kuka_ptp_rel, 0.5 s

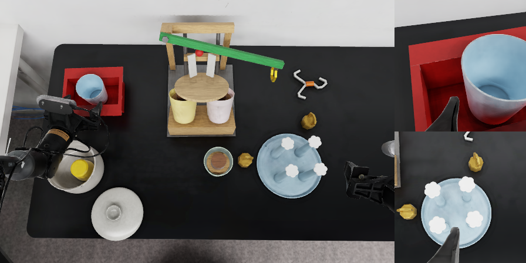R joints -9 51 -45 3 54 -3, 227 -323 327, 54 -7 -84, -13 -99 0, 86. L joints 7 127 -45 23 -49 -7, 459 290 96, 84 -19 -51, -23 -97 0, 83. Camera 149 -6 859, 28 -1 -96, -2 -100 0

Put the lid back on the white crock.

R: GRIP(85.5)
L: PTP_REL {A1 -6.68, A2 -14.12, A3 7.95, A4 -3.86, A5 17.50, A6 -1.39}
L: GRIP(74.6)
